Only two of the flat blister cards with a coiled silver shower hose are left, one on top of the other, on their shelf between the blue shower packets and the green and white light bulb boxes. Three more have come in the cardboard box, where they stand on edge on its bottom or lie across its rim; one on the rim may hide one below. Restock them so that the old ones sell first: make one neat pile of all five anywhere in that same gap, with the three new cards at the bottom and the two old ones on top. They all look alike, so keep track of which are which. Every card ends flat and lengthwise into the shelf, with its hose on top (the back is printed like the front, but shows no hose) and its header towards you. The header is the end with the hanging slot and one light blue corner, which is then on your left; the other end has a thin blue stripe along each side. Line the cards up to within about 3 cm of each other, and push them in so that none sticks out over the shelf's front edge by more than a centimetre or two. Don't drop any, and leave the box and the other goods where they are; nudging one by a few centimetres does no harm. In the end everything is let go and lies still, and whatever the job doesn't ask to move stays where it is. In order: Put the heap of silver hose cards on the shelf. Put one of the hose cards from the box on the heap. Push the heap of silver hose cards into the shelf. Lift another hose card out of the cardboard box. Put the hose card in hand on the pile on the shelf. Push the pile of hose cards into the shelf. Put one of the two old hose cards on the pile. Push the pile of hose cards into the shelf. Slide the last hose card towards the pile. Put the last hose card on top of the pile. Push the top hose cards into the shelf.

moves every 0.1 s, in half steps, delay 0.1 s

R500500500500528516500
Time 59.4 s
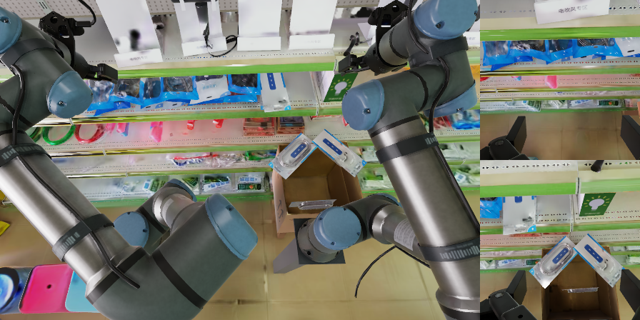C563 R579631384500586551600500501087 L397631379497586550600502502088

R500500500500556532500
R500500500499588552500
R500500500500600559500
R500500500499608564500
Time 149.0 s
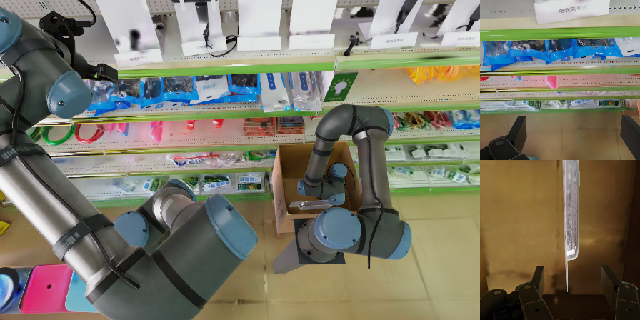C563 R606855375492600498504498400056 L397631379497586550600502502088

R505514495496498501500
R505512495496498501500
R505512495
R504510497496500501500
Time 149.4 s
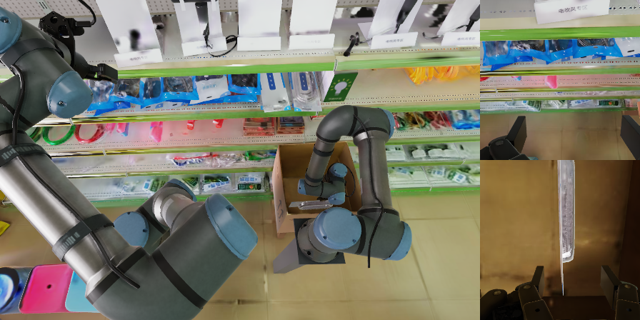C563 R607858374492600495505495400056 L397631379497586550600502502088

R503510496
R502508498496500501500
R504508501
R504506499
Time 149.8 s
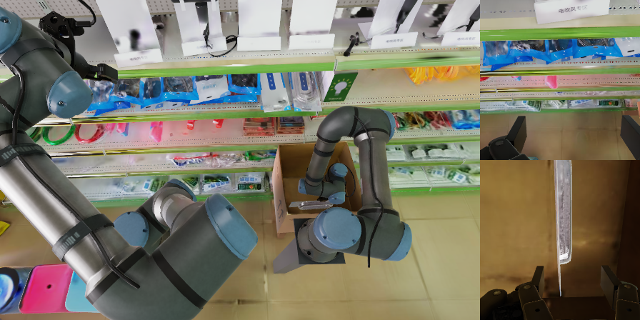C563 R607859374491599493505494400056 L397631379497586550600502502088

R502506498498500500500
R502506498
R502506498
R502506498498498500500
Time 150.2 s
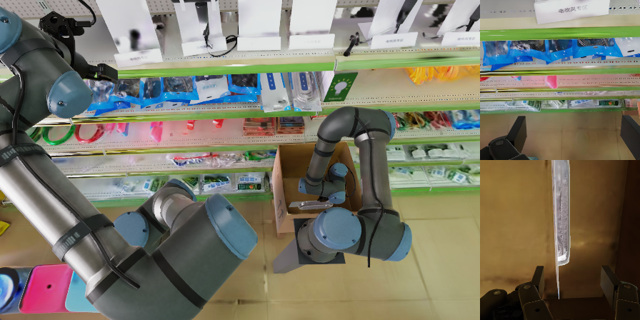C563 R608860373491599492505492400056 L397631379497586550600502502088

R502506498
R502506498
R502506498498500502500
R503506496
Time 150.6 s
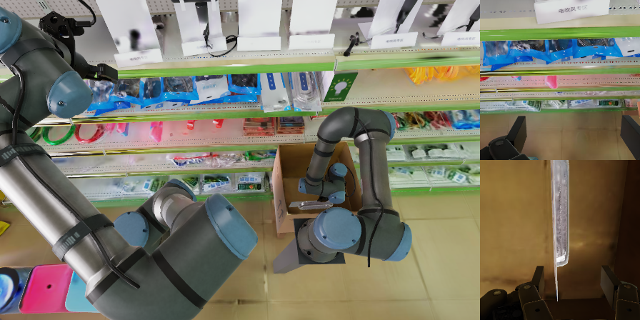C563 R608861373491599490506491401056 L397631379497586550600502502088

R502506498
R502506498498500500500
R502504500
hold
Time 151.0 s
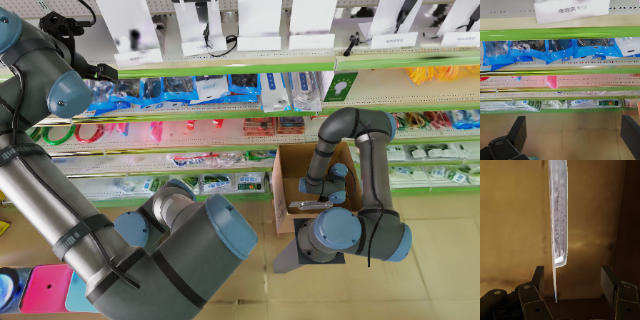C563 R608862372490599489506490401056 L397631379497586550600502502088

hold
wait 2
R502514500
R502526500500500498500
R502534500
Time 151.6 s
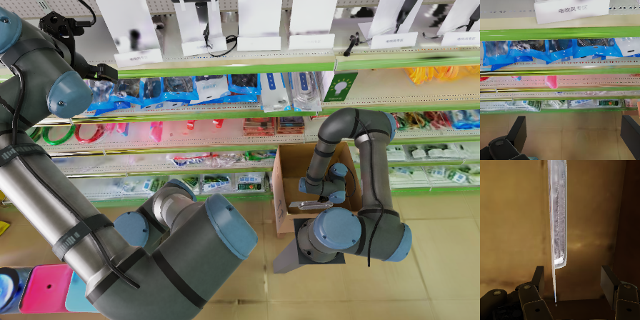C563 R609864372490599489506489401056 L397631379497586550600502502088

R502532500499498496500
R502532502
R500526500
R500526500
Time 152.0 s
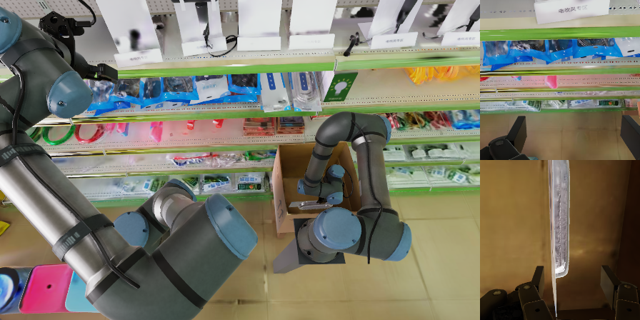C563 R609870373492599488506489401056 L397631379497586550600502502088

R500528500
R502532500500500498500
R502532500
R500532500501500496500
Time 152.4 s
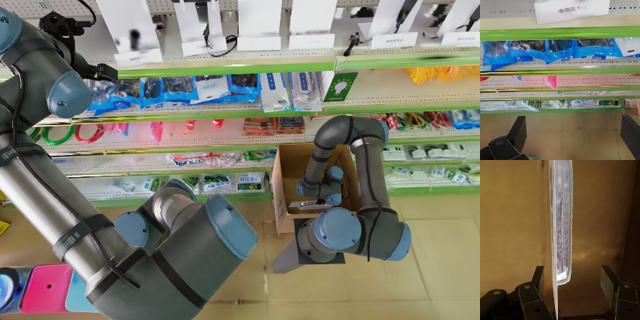C563 R609875373493599488506489401056 L397631379497586550600502502088

R500530500
R500530500
R502530502498498498500
R500532500
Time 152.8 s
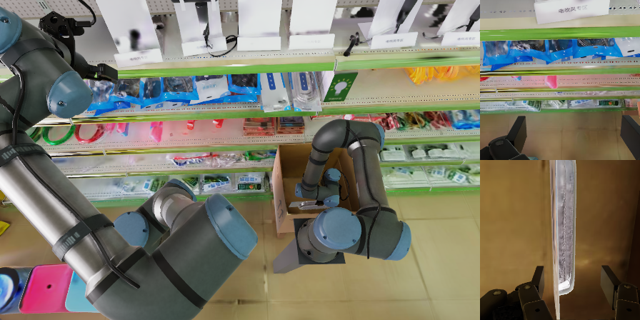C563 R609880373494599488506489401056 L397631379497586550600502502088

R500532500
R500524498
R500524500
R500526498
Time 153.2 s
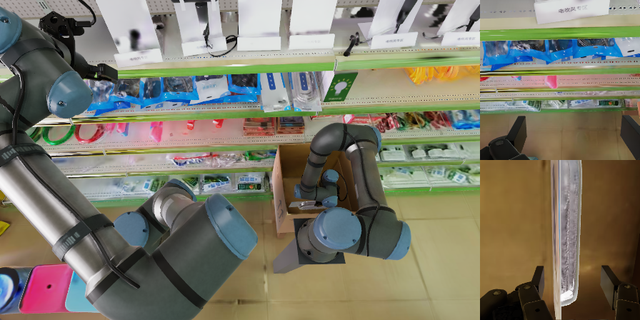C563 R609886373495599487507488401056 L397631379497586550600502502088

R500532500
R500522498
R500522500
R500526500
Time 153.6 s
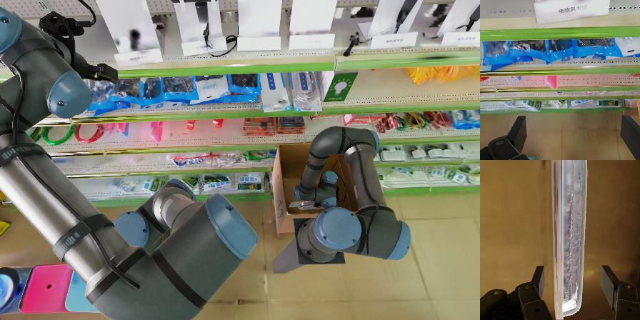C563 R610890373495599487507488401056 L397631379497586550600502502088

R500532500
R500522498
R500510498500500500460
R500502500500500500460
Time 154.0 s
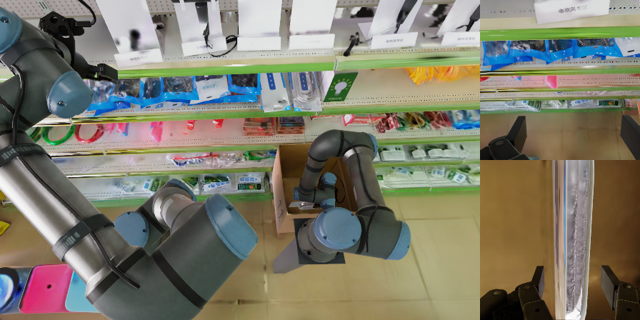C563 R610895373495599487507488401055 L397631379497586550600502502088

R500500500500500500460
R500500500500500500461
R500500498500500500474
R500500498500500500474
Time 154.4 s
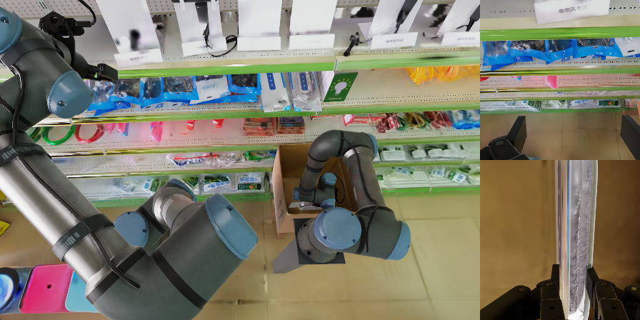C563 R610895373495599488507488401026 L397631379497586550600502502088

R500500498500500500474
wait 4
R498488500
R496476501
R495466505
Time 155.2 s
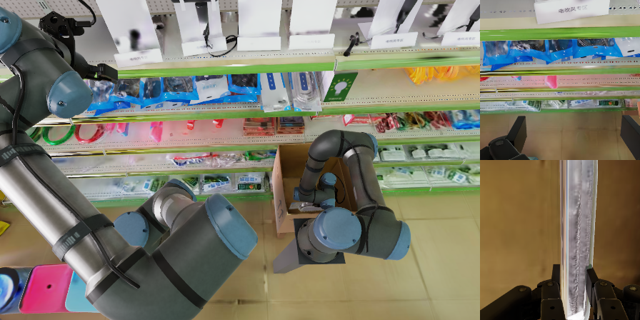C563 R609894372495599487507487401024 L397631379497586550600502502088

R496464512
R496466512
R494466511
R494466511
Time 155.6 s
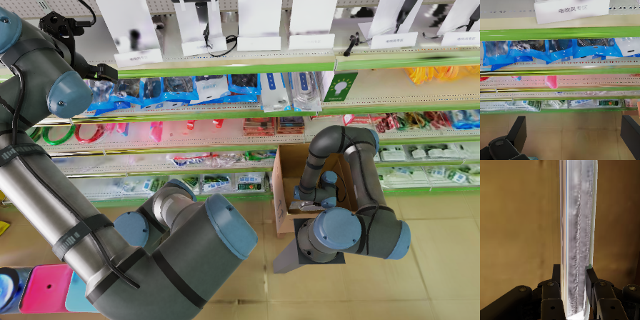C563 R609888372495599487507487401024 L397631379497586550600502502088

R495470509
R497470510
R497468510
R497464510
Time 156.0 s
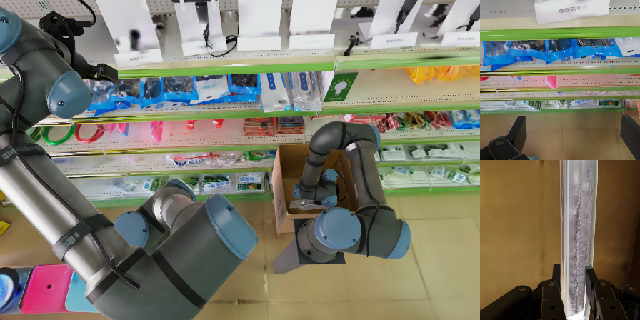C563 R608884373495599487507487401024 L397631379497586550600502502088

R496466512
R497466510
R497464510
R495464509
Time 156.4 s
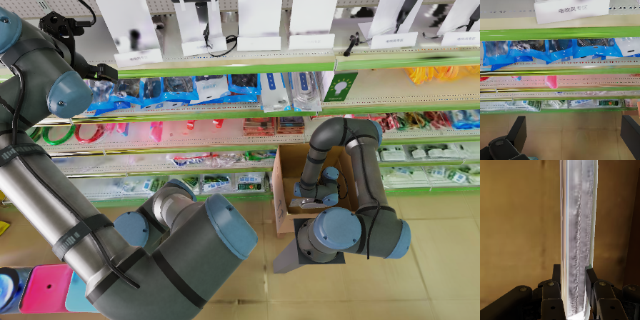C563 R607877373495599487507487401024 L397631379497586550600502502088

R495464509
R497476510
R499476508 L510504499498502500500
R499472508 L520510499496504499500
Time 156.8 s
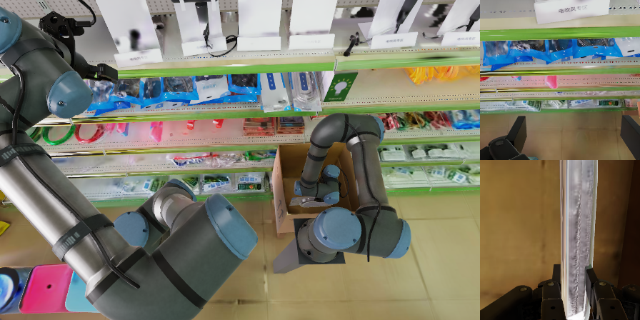C563 R607872373495599487507487401024 L397631379497586550600502502088

R497464508 L529514498494506497500
R497464508 L529516498494508497500
R497466508 L526516499494508497500
R497464508 L526514499496508499500
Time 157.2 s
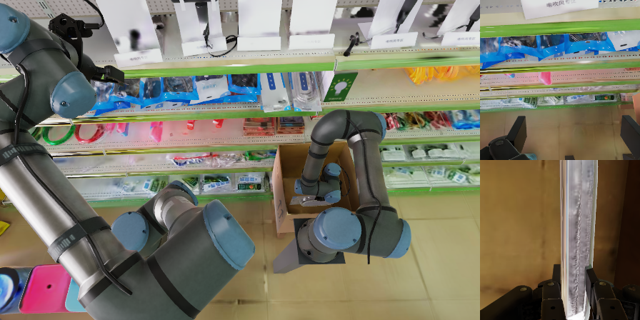C563 R607867373495599487507487401024 L402633379500588548600501498088

R497464508 L527516498496506497500
R497464508 L529514498496506497500
R499476508 L520510499
R499476508 L520510499496506499492
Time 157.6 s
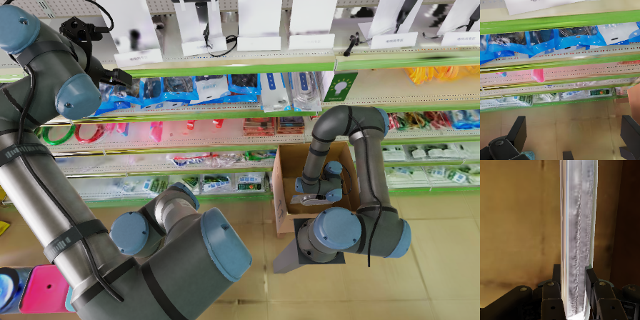C563 R606861373495599487507487401024 L407636378503589546600500494088

R499472508 L522514499494506499492
R497464508 L531516498494508499492
R497464508 L531516498494506497500
R497466506 L529516498494506497500
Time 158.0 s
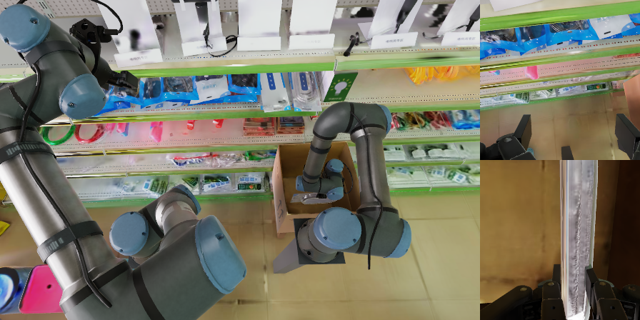C563 R606856373495599487507487401024 L411638378505590543600499490079

R497464506 L529516498494508497500
R497466506 L529516498494508497500
R497464506 L531516498494508497500
R499476508 L522512499496504499500
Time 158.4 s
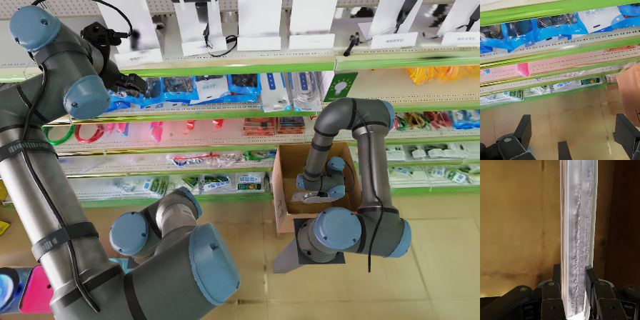C563 R606850373495599487507487401024 L417641378508591540599497486079

R499474508 L520512499496504499495
R497472506 L522512499496506499495
R497464506 L529514498494508497495
R497466506 L531516498494508497500
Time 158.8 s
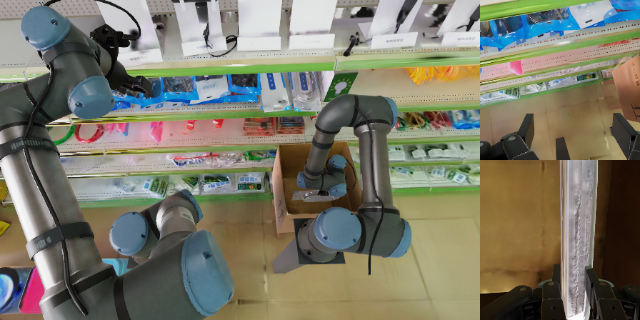C563 R606845373495599487507487401024 L421643378510592537598496482075

R497466506 L531516498494506497500
R497464506 L531516498494508497500
R497464506 L529516498494508497500
R497464506 L529516498494508497500
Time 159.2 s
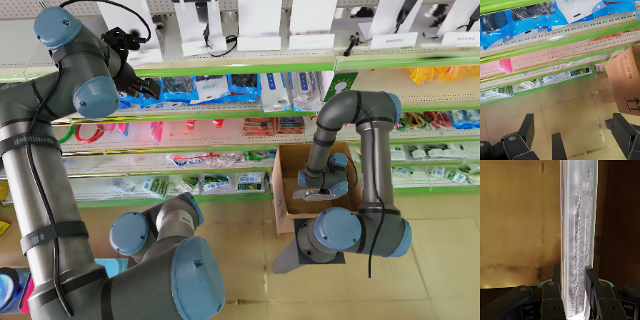C563 R605839373495599487507487401024 L426645377514593533597494478074

R497476506 L520512499
R497476506 L520512499496504499500
R497472506 L523512497496506499500
R497464506 L531514498494508499500
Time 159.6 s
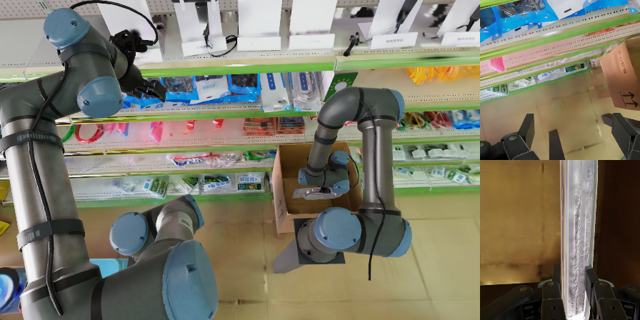C563 R605835373495599487507487401024 L431648377516594530596492474074

R497464506 L531516498494508497500
R497466506 L531516498494506497500
R497466506 L529514498496506497500
R497466506 L531516498494508499500
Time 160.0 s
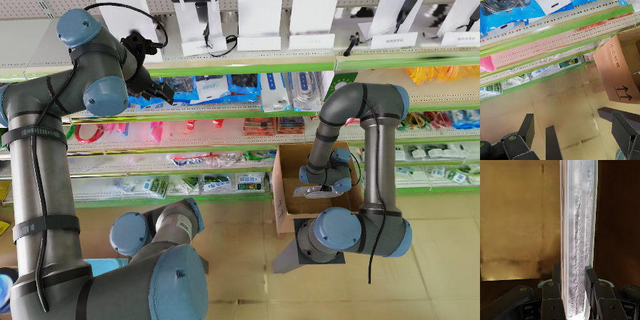C563 R605829374495599487507487401024 L436650376518595526595490470074

R497464504 L529516498494508499500
R497474504 L520510499496506499500
R497474506 L520508499496504497491
R497472506 L524512499496506497491
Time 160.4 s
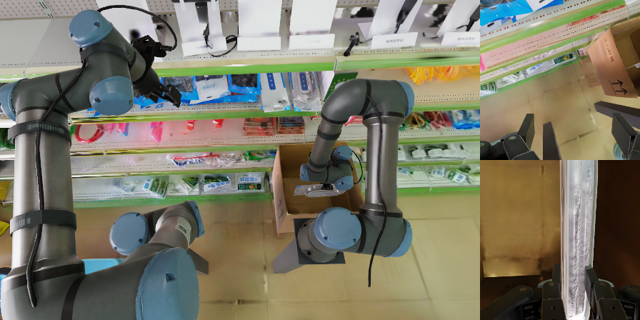C563 R605824373495599487507487401024 L441652376520595523594489466074

R497464506 L531516498494508497492
R497466504 L529514498496508499500
R497466506 L531516498494506499500
R497466506 L531514498494506499500
